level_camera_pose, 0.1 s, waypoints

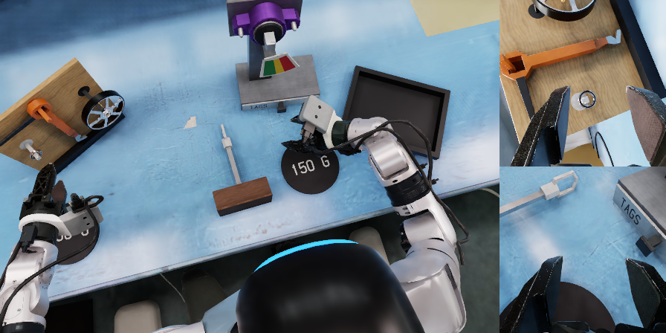R 85 666 266, -76 60 26, 35 3 94, 50. L -345 595 153, -15 37 92, -8 92 -39, 42. Camera 720, 0 96 28, 100 0 0
R521666317424560526535503594050 L414649288485537592492592461042

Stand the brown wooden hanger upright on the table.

R526667316428567517531508595050 L416648289481539590506592462042
